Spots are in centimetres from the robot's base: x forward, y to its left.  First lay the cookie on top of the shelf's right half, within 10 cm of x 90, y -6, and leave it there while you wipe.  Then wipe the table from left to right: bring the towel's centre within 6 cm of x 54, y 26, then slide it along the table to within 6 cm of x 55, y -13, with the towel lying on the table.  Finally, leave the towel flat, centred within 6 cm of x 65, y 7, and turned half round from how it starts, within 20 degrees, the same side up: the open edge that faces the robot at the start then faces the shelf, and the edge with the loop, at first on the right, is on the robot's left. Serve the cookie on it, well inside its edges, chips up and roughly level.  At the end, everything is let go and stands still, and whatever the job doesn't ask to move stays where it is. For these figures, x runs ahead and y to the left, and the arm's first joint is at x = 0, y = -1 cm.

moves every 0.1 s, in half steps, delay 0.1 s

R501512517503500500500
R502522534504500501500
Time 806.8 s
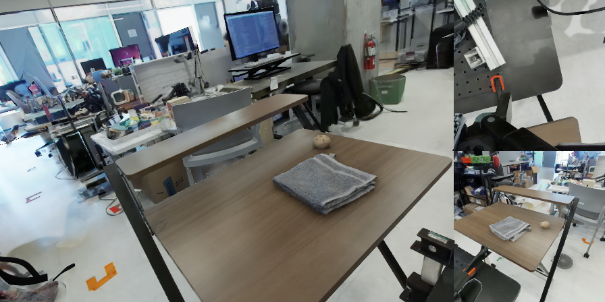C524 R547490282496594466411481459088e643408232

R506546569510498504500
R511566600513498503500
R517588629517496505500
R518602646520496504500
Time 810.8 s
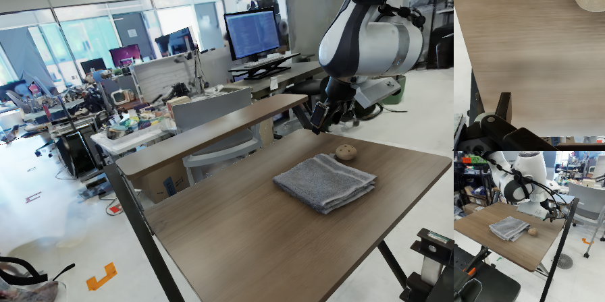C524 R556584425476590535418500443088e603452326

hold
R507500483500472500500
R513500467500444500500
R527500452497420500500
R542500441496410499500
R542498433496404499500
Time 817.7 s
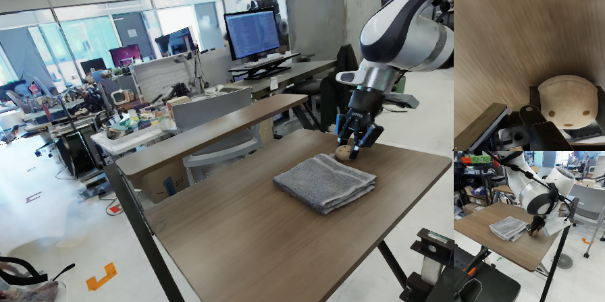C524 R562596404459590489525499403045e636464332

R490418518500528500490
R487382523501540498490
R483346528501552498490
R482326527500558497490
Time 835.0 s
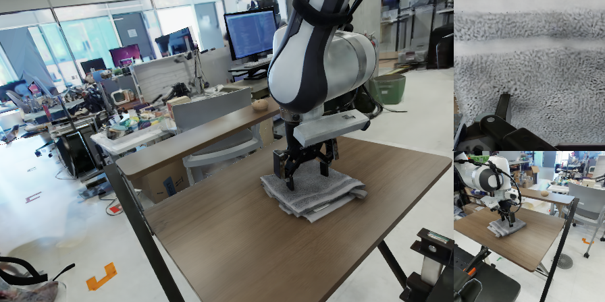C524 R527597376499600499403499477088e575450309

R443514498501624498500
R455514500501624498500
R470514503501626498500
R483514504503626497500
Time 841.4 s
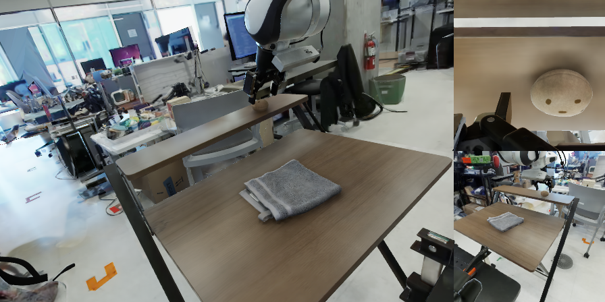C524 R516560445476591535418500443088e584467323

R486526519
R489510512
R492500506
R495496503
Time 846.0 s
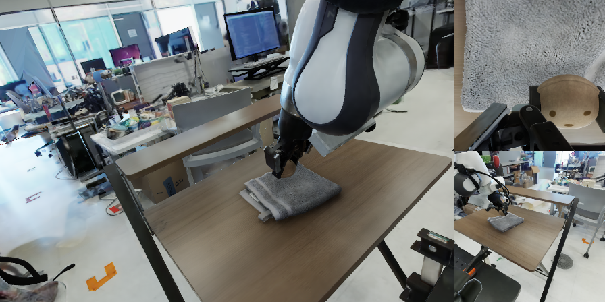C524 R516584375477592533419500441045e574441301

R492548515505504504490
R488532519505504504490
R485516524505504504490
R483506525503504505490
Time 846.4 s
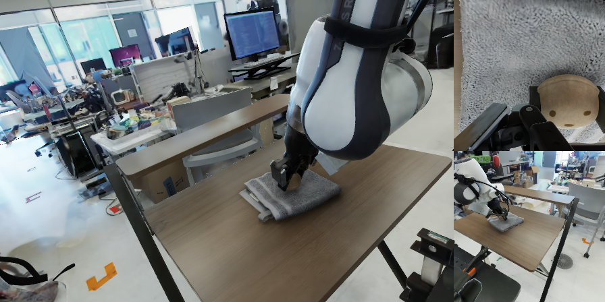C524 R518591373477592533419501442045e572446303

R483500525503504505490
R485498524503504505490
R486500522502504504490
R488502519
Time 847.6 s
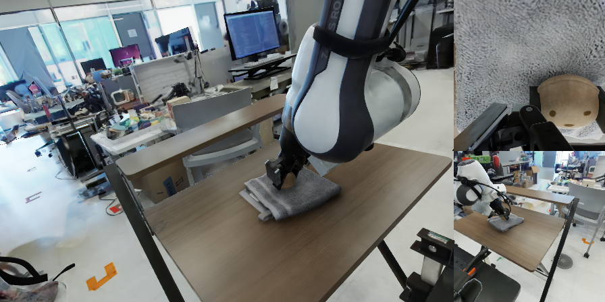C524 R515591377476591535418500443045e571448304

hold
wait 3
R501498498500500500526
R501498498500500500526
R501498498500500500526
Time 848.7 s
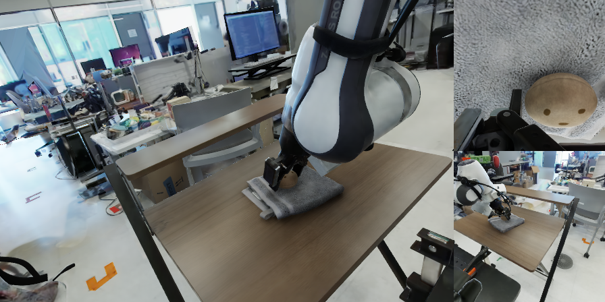C524 R515591376476591535418500443072e571448304

hold
hold
hold
hold
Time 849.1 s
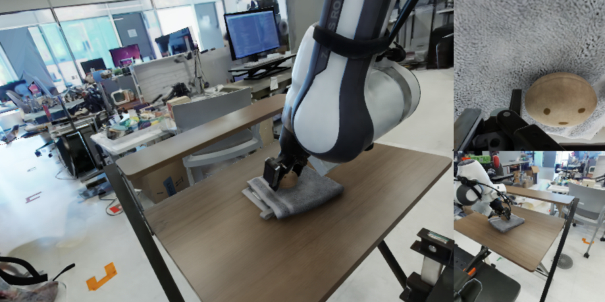C524 R515591377476591535418500443072e571448304

hold
hold
R508484491500500500516
R512468486500500500516
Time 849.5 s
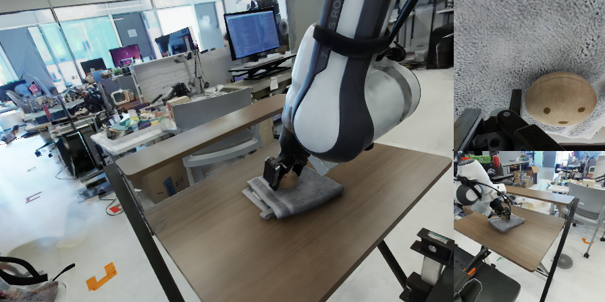C524 R515591376476591535418500443073e571448304

R520438475500500500514
R525414466
R531388453
R537372442
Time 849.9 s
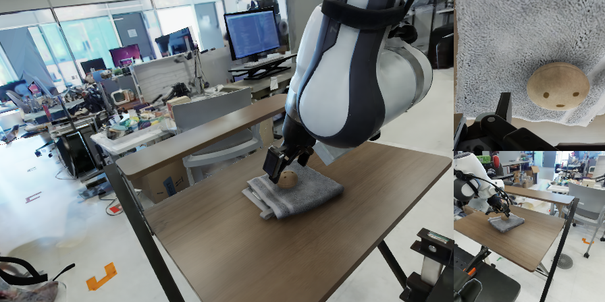C524 R517584374475590535418499443088e574441301

R540378442
R542390443
R535418454
R529440467
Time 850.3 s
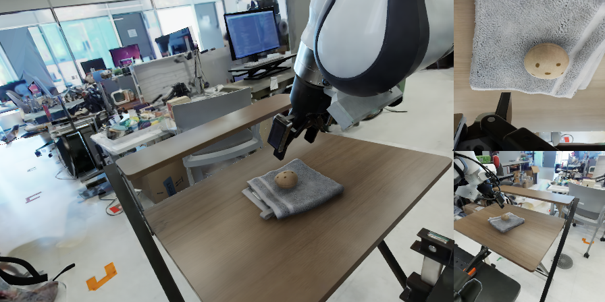C524 R521567367474590535418499443088e581427292

R519468482
R512484492
R506494500
hold
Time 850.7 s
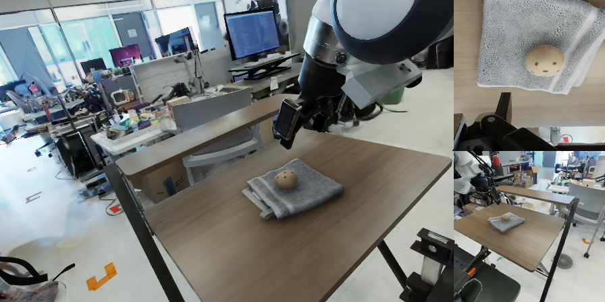C524 R524561364475590535418499443088e585421287

R498498506
R498498506
R495498506
R495496506
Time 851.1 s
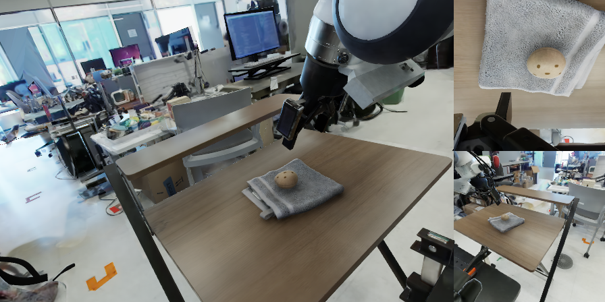C524 R525561363475591534418500443088e584421287

R495496506
R495498506
R496500505
R497502503
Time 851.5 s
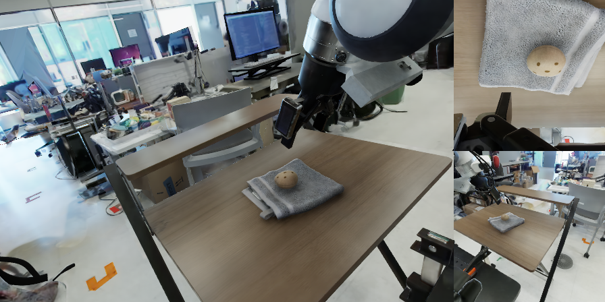C524 R524561364476591535418500443088e584421286

hold
hold
hold
hold
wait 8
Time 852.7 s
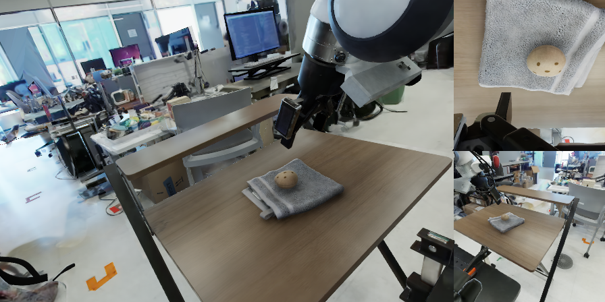C524 R524561364476591534418500443088e584421287

hold
hold
hold
hold
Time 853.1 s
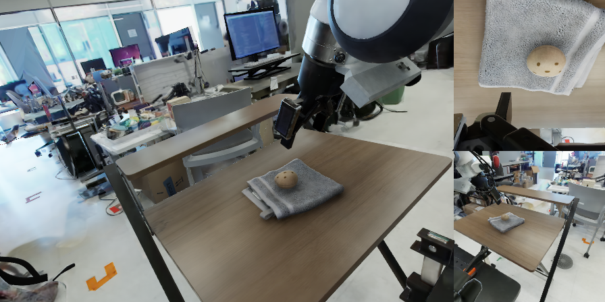C524 R524561364476591534418500443088e584421287

done
